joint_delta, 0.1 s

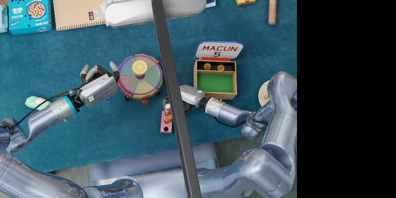R joints 49 -87 -17 -89 -81 64 26, 278 -72 63, -44 76 -48, 87 50 0, 18, tips -9 104 114, -23 117 144, -29 85 92, -45 83 82, -60 78 70. L joints -63 -40 14 -120 105 71 75, 375 130 334, 86 -1 -51, -1 -100 1, 60, tips -1 84 127, 14 134 146, 19 66 66, 34 65 59, 50 71 53. Camera -5 43 1221, 28 -4 -96, -15 -99 0

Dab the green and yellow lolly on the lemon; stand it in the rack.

R501502500501500500501507t500500499i500499500m500500500 L500500500500500500500505t500500500
